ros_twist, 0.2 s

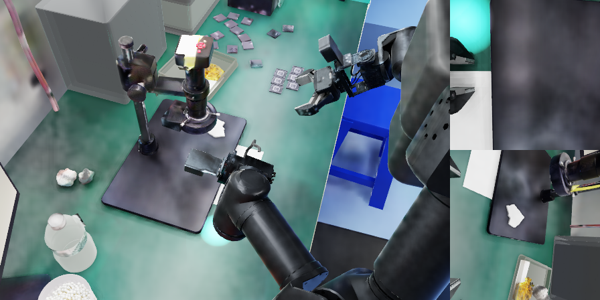R 259 -217 126, 81 14 -56, 16 -99 -1, 107. L 352 82 21, 24 -14 -96, -5 -99 13, 29. Camera 221 593 889, 17 -60 -78, -96 -28 1

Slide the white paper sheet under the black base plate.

right_twist: {linear: {x: 0.000, y: 0.000, z: 0.000}, angular: {x: 0.00, y: 0.00, z: 0.00}}
right_gripper: {position: 0.107}
left_twist: {linear: {x: 0.000, y: 0.000, z: 0.000}, angular: {x: 0.00, y: 0.00, z: 0.00}}
left_gripper: {position: 0.032}
